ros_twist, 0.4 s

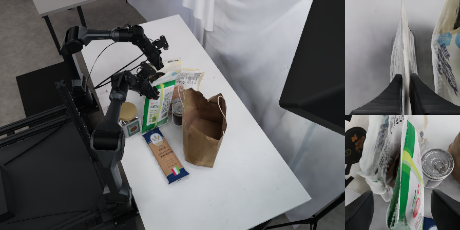R 280 39 273, 57 26 -78, 36 -93 -5, 55. L 388 197 234, 42 -4 -90, -13 -99 -2, 7. Camera 23 -745 1217, 24 53 -81, 91 -41 0

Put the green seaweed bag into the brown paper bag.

right_twist: {linear: {x: 0.017, y: 0.007, z: -0.025}, angular: {x: 0.00, y: 0.00, z: 0.00}}
right_gripper: {position: 0.055}
left_twist: {linear: {x: 0.000, y: 0.000, z: 0.000}, angular: {x: 0.00, y: 0.00, z: 0.00}}
left_gripper: {position: 0.000}
